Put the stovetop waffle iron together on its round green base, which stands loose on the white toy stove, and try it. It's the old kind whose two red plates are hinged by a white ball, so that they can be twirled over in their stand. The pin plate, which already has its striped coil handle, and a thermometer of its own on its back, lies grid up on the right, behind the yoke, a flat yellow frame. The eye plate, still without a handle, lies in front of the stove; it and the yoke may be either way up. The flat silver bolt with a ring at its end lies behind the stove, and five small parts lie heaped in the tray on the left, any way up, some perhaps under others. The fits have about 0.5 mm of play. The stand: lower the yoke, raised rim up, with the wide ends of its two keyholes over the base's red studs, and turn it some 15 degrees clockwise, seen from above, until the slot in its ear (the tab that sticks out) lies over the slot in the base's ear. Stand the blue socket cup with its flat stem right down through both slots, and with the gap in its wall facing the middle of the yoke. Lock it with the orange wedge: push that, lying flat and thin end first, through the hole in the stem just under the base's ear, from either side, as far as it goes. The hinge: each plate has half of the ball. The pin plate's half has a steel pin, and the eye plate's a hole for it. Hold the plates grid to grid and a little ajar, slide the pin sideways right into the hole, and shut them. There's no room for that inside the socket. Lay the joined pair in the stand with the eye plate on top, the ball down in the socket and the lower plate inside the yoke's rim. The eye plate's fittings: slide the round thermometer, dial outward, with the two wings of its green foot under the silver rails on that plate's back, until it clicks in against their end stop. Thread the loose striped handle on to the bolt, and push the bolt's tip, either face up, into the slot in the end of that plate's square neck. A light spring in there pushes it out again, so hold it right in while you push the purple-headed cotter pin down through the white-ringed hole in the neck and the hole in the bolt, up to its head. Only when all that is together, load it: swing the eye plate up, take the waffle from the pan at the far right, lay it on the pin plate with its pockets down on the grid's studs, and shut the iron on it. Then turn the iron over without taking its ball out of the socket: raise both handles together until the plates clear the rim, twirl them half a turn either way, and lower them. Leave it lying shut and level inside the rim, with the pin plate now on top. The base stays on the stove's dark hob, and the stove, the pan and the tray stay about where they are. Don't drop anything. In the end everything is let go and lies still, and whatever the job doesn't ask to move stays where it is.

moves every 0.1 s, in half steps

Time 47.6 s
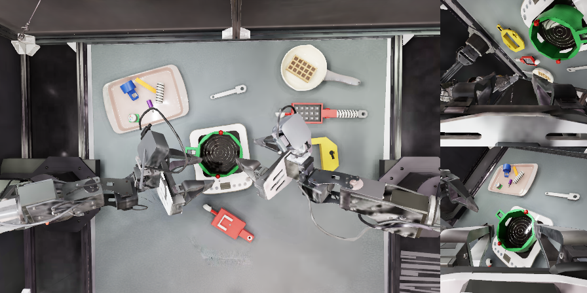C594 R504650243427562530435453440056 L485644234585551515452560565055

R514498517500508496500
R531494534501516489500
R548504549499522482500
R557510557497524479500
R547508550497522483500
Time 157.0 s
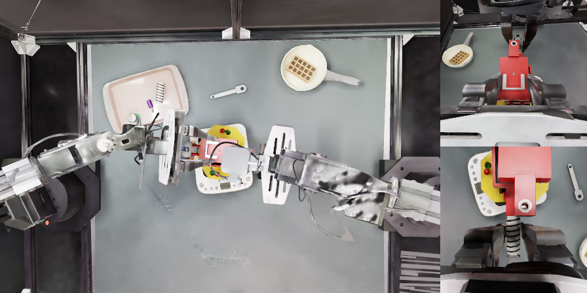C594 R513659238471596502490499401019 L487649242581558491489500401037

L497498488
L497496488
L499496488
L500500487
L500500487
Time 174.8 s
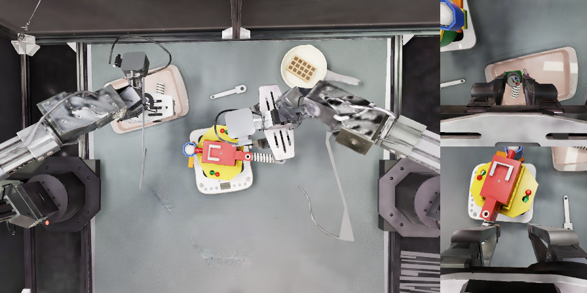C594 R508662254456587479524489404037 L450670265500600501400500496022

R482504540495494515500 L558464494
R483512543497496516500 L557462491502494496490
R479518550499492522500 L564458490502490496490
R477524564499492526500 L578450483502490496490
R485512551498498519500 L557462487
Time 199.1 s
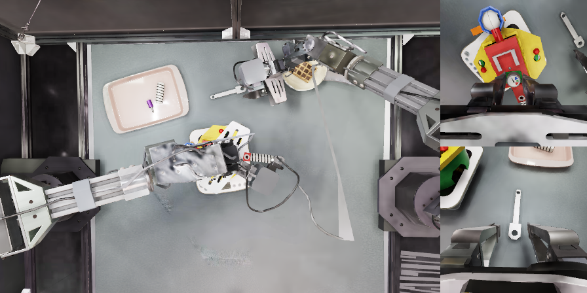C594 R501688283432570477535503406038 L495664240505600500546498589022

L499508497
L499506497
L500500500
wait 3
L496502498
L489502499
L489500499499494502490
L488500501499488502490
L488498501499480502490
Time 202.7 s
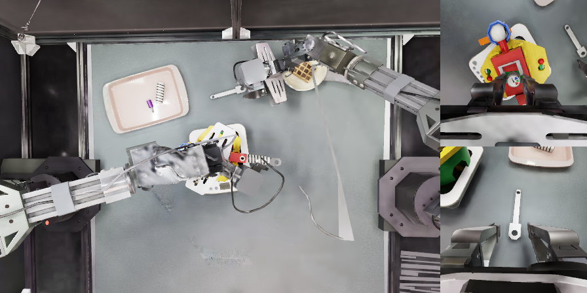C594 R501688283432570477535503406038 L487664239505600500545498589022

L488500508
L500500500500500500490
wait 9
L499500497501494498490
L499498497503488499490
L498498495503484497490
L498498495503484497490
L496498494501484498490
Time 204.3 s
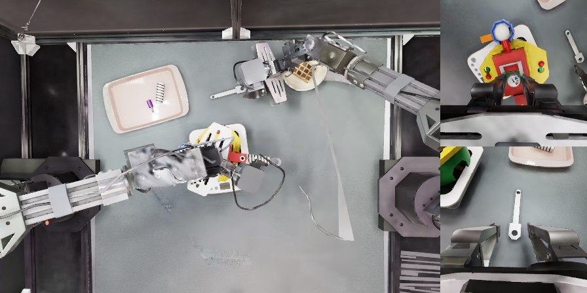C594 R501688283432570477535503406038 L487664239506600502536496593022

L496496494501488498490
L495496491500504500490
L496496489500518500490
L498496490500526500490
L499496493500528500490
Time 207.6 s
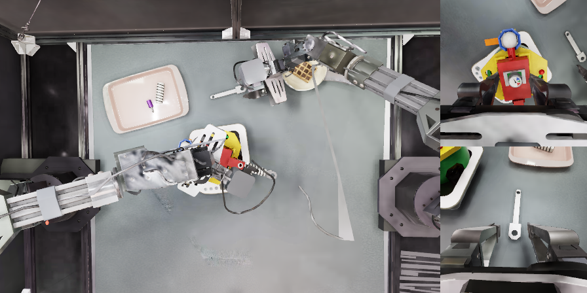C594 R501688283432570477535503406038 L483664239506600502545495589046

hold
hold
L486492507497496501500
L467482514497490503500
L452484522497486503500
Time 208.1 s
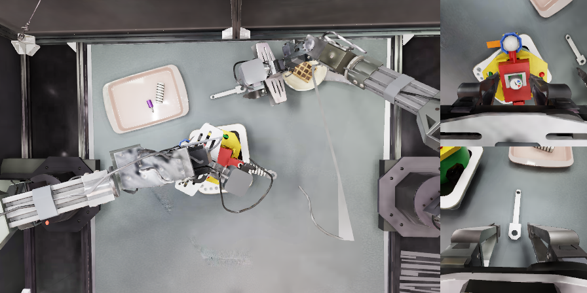C594 R501688283432570477535503406038 L481663240505600501542497591046

L444490527497484503500
L444506525497484503500
L450516519497486503500
L465514513499490502500
L476518509499494502500
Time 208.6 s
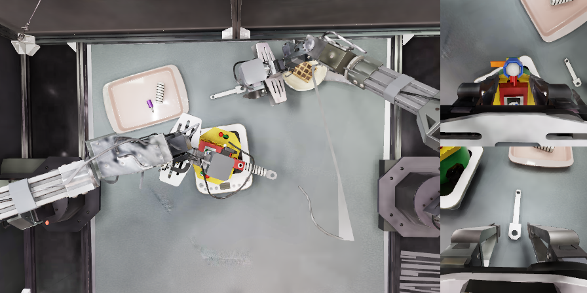C594 R501688283432570477535503406038 L471665243503600500533499594046

L484520506499496502500
L486520507500496500500
L488518508
L491518505
L492518503
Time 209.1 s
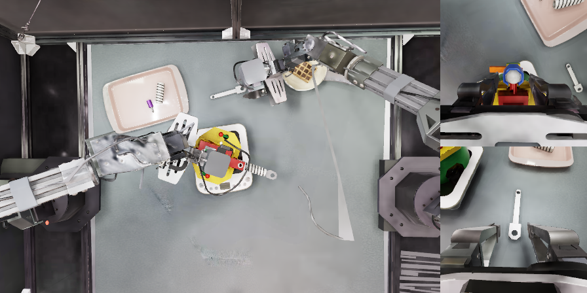C594 R501688283432570477535503406038 L470669244503600500532499595046

L494520504
L492524503
L492522503
L493516501
L495512502
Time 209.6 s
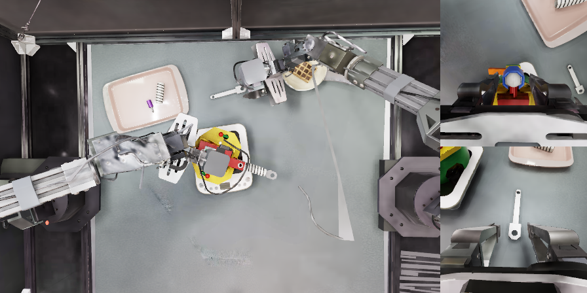C594 R501688283432570477535503406038 L470671244504600500532498595046

L495510502
L493510501
L497506503499498502460
L497504501499498502460
L497502501499500502466
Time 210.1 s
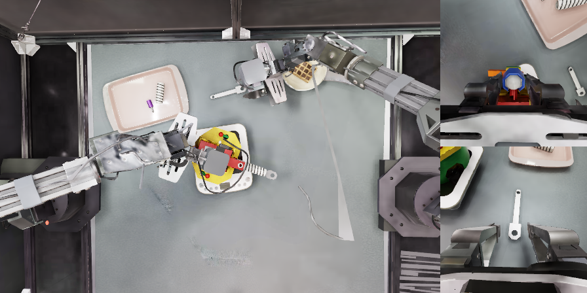C594 R501688283432570477535503406038 L469672244503600500531499595034

L498502499499500502467
L499502502499500502467
L499502502
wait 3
L503500499500496500490
L503500497
L507498494500494500490
L510498493500494500490
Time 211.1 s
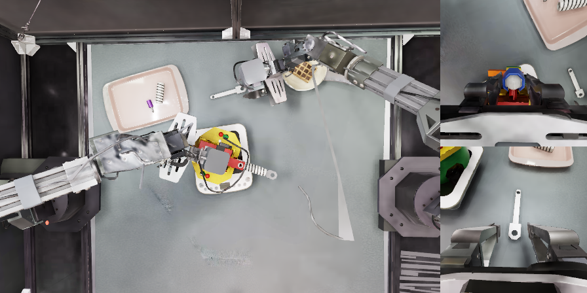C594 R501688283432570477535503406038 L469672244503600500529499596034

L510500492500494500490
L512498492501494498490
L515498491499494497490
L515498491499494497490
L516500490498492499490
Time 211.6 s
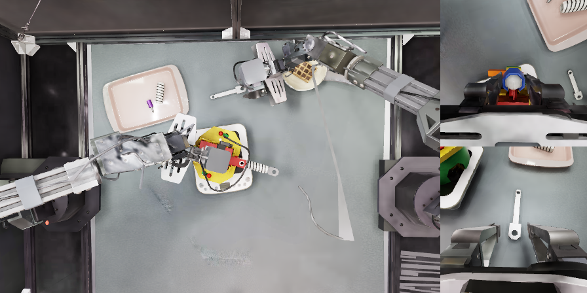C594 R501688283432570477535503406038 L469672244502600500524500597034

L520498490499492497490
L518498489501492498490
L520498490501492498490
L520500490
L520500490499496497490
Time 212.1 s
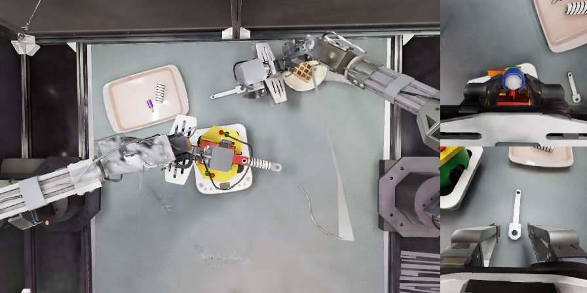C594 R501688283432570477535503406038 L470672243502600500518500598034

L520500490499496497490
L521500488500494496490
L521502488500494496490
L519502487
L518500489
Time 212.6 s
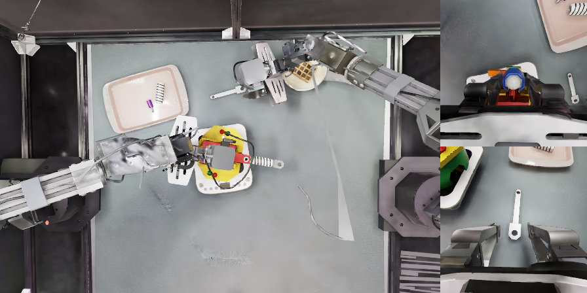C594 R501688283432570477535503406038 L471672243502600500514500599034

L518500489
L518500489
L518500489
L518500489
L518502489
L518502489
L518500489
L511500496501500498515
L502500501501500498515
L503502499499500497512
hold
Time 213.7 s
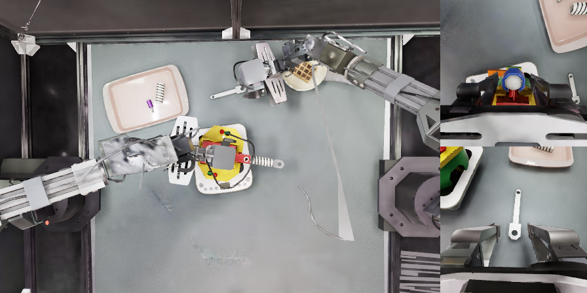C594 R501688283432570477535503406038 L471672243502600500513500599048

hold
L500496500
L501472498
L500448500
L500432509498492499500
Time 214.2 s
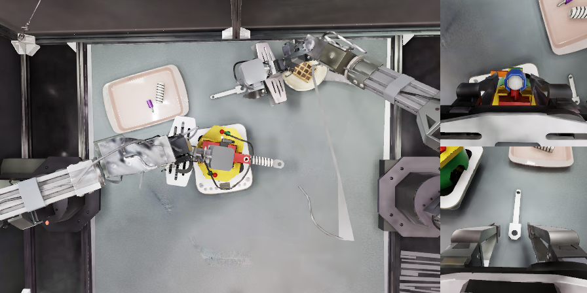C594 R501688283432570477535503406038 L470669242501600499513501599048

L501424518498482499500
L496440529496470500496
L492456536495462502500
L490472540492458503500
L490478540492458503500
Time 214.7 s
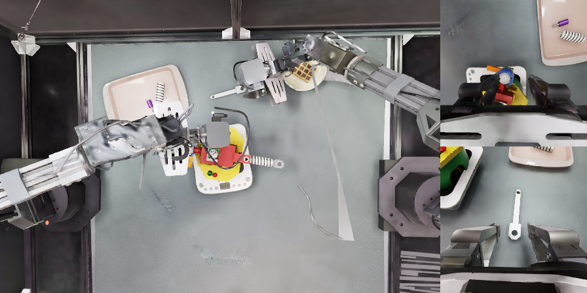C594 R501688283432570477535503406038 L467661248498600494488506599044

L490488537491458505500
L489496539490458507500
L490498537490460507500
L489500539490460507500
L488502536490460508495
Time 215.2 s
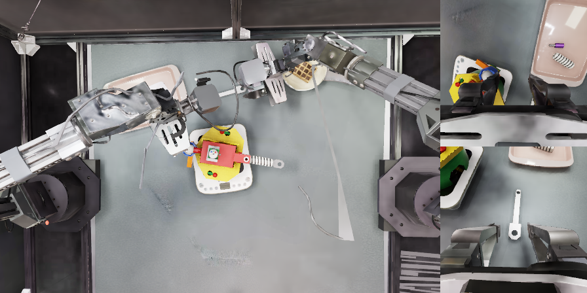C594 R501688283432570477535503406038 L463661256495599485456511589043

L487502538490458508495
L488506536490458508500
L487508538490460508500
L486510535490460508500
L485510537490460508500
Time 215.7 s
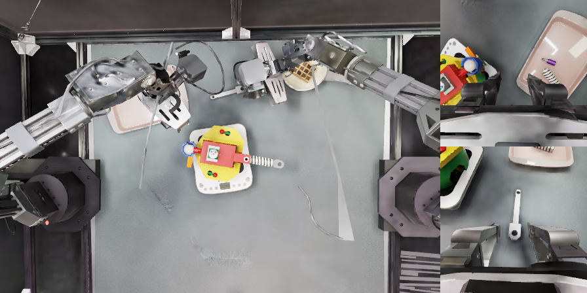C594 R501688283432570477535503406038 L458665263493596474429513569040

L485512537490460508500
L484514534489460510500
L483518536490460511495
L481518535490460511495
L481520535489462510500
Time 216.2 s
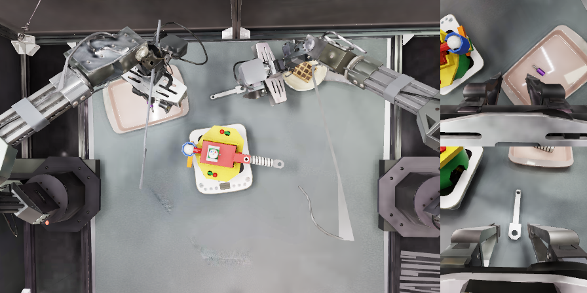C594 R501688283432570477535503406038 L453669270494593464410510543035

L481524535489462510500
L480528535489460510500
L480530535489460510500
L481534531489464510500
L484534526491470509500
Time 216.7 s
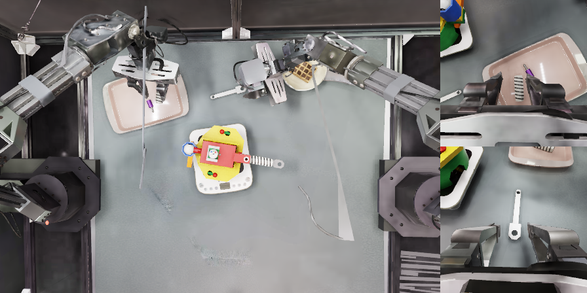C594 R501688283432570477535503406038 L447678276497589454401504514035

L488532521492476507500
L497516516498486504500
L502514510499492502500
L507514508
L504516506
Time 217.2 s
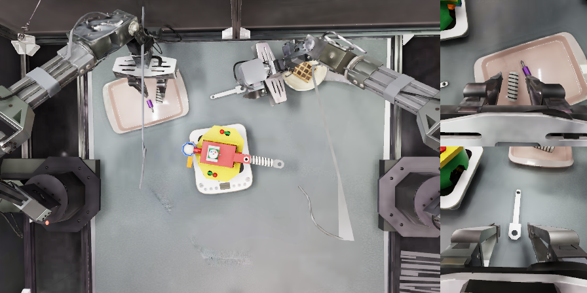C594 R501688283432570477535503406038 L446683278499587451400501505035

L504514506
L504514506502498501500
L503514503
L503514503500498500500
L500510504
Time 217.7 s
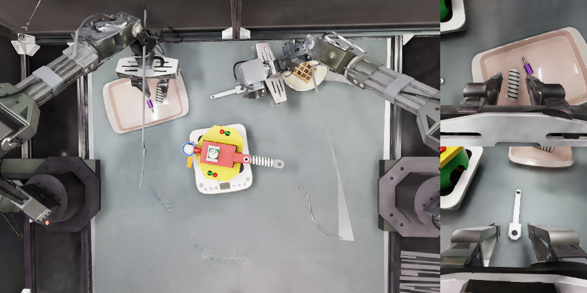C594 R501688283432570477535503406038 L446687279499587451400501504035

L501504503
hold
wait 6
R499508502502502501500 L501508503
R500512504502504501500 L503514503501502503500
R501516503502506501500 L503518503
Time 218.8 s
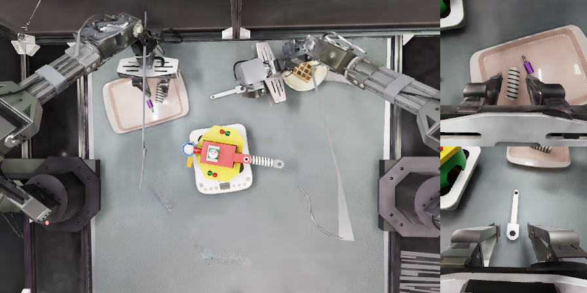C594 R501688284431570479533505406038 L446689279499587451400500503035

R503516499 L501512503
R503518499 L501512503
R503522495 L502514501
R504528495 L503518499
R505530494 L503514499
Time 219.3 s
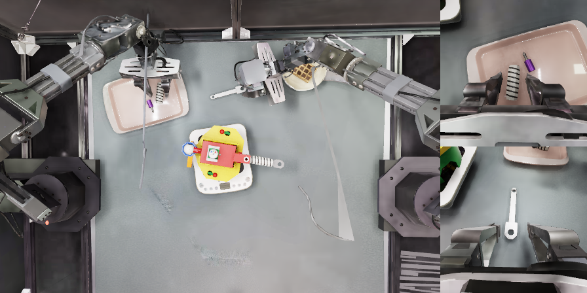C594 R501690284430569481532506405038 L446691280499587451400500503035

R505524494 L500508500
R504518495 L499506497
R504516495
R504516495
R504516495499500497462 L499504497500502500465
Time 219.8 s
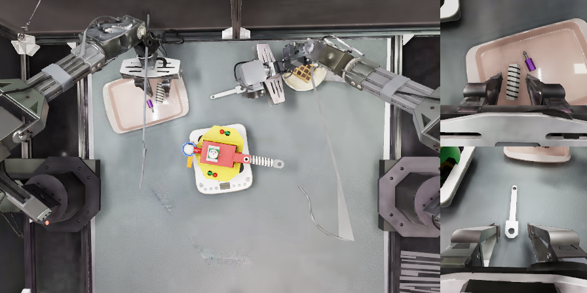C594 R501691284431570481532505405031 L446692280499587451400500503028

R504512495499500497462 L501502498500502500465
R502506496499500497476 L501502498500502500479
R501504498498498499481 L501502498500500500482
R502506496499498497481 L501502498500500500482
R501506498501500498481 L499502497500500500482
R501504498
hold
R501504498
R501504498
hold
hold
R501504498
hold
R501504498
R501504498
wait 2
R501504498
R501504498
R501480494 L504476495503500499490
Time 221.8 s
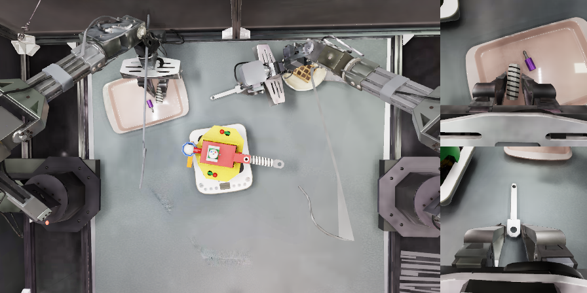C594 R501692284431570481531505405019 L446692280499587451400500503019

R502452490 L506452492503498497490
R505418469500500496490 L526428481513494486490
R508388455501502494490 L544414472522488475490
R507388442503502493490 L551426471524486472490
R513402442505504494490 L549440474523486473490
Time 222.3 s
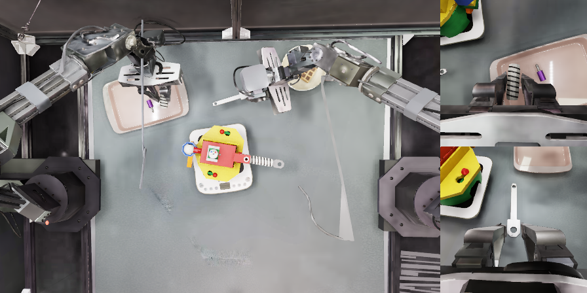C594 R504678276436574481528501404019 L453680275512592462401513499019

R517416444505504494490 L541452477520486476490
R520422447505508494490 L541454477518486475490
R525426446506510492490 L541456477518486475490
R527430446508510493490 L541458479516486474490
R530434444509512495490 L540460481515484476490
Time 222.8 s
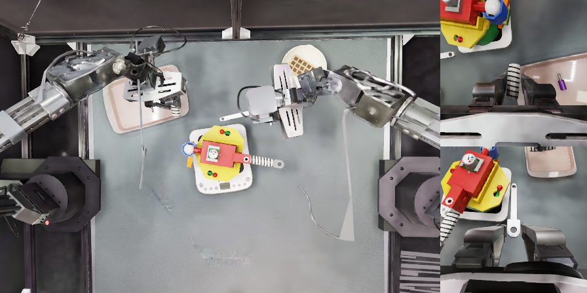C594 R510664264441580488520500402019 L462672270531592476405531493019

R536440446511514496490 L541460479515482476490
R538444447511516496490 L542460480515484476490
R540448446510518498490 L540462481514484475490
R545452446511520501490 L537462482514482475490
R547456447512522503490 L534464483512480475490
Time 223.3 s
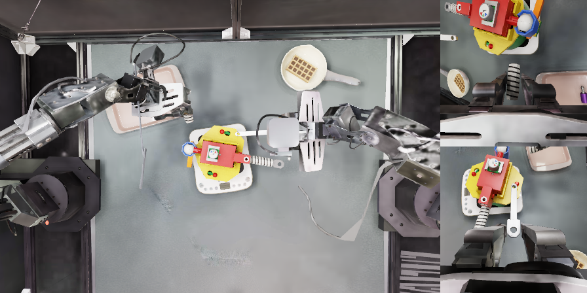C594 R520654252443582501505505400019 L471665265549587491413548487019

R549464446511522510490 L536464484512480475490
R551472447511522514490 L535462485512478475490
R546478453510520516490 L531466486510480478490
R541494450508518521490 L528466487508478477490
R540510446504514524490 L529468485509476476490
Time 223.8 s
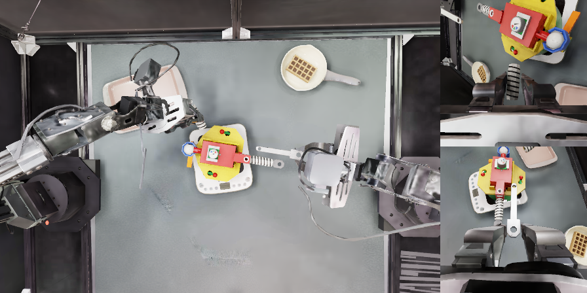C594 R532650240436575516486508401019 L479658261564577506426563479019

R532514451503510523490 L526470488508478477490
R521536464501504516490 L526470486506476477490
R512556475500500509490 L528468487506470472490
R502542486 L529470485507466470490
R496522494 L528474482506462472490
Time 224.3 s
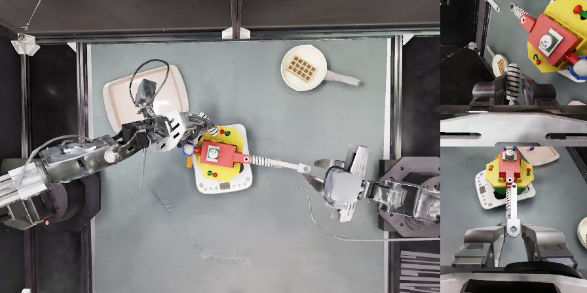C594 R536657233429569518481506402019 L486652257575562524446578469019

R496508498 L524480482505462474490
R496502500 L522484481505460476490
R496504500 L519496478506460478490
R496502500 L521506474505460480490
R496502498 L520520465506458483490
